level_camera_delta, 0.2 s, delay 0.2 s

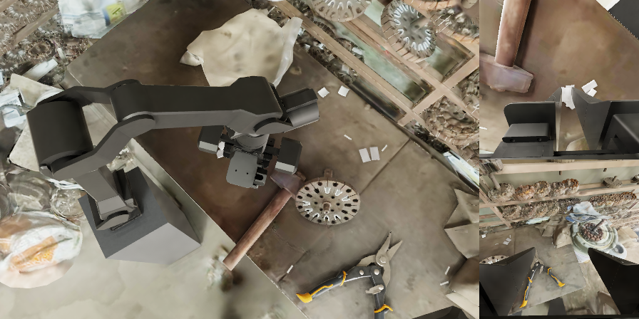R 297 473 -103, 66 66 36, 49 -2 -87, 86. L 16 709 223, -3 100 0, -96 -3 26, 14. Camera 749, 0 96 29, 100 0 0

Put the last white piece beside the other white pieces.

R500500500500500500501 L500477500500477501496
